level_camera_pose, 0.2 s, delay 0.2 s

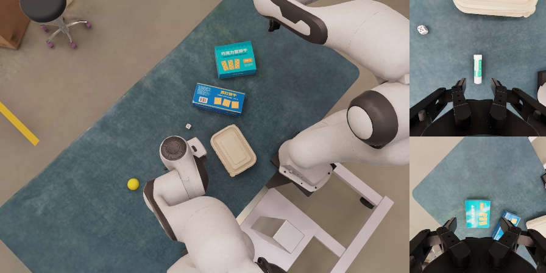R 217 918 627, 0 100 0, 16 0 -99, 85. L -76 1115 137, 1 100 -4, 56 -4 -83, 50. Camera 1233, 0 97 23, 100 0 0
R554729407500600500516500401085 L481779284501600496556496417050

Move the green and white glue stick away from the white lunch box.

R554729406500600500517500401085 L482780284502600495556495417050
